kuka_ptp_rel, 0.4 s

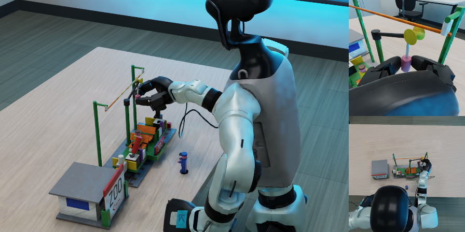R joints -31 4 -13 -3 -20 41 -15, 384 -128 143, 68 68 -27, 71 -70 2, 15, tips -10 70 125, -9 92 122, -47 42 56. L joints 39 76 -27 -9 -4 -32 39, 62 184 60, -6 -82 -57, 100 -7 0, 30, tips 11 60 126, 12 98 130, 46 40 54. Camera -291 1056 861, 37 -79 -50, -91 -42 0

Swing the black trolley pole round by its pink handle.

R: PTP_REL {A1 -0.12, A2 -0.14, A3 -0.11, A4 -0.04, A5 0.04, A6 0.14, A7 0.14}
R: GRIP(0.0)
L: GRIP(36.0)
